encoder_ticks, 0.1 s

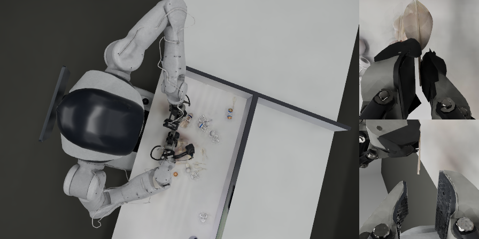R joints -81 -59 56 -110 -1 7 59, 247 41 123, -5 92 -39, 20 -37 -91, 21. L joints 29 -25 2 -134 58 -16 -44, 249 113 108, 18 -43 -88, -97 8 -24, 1. Camera 298 -16 1462, -3 9 -100, 96 27 0
1126,1378,2681,801,2042,2127,2718,21,2379,1762,2074,527,2707,1866,1542,1

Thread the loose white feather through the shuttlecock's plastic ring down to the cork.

1135,1360,2667,814,2030,2131,2712,21,2383,1766,2075,526,2712,1874,1549,0
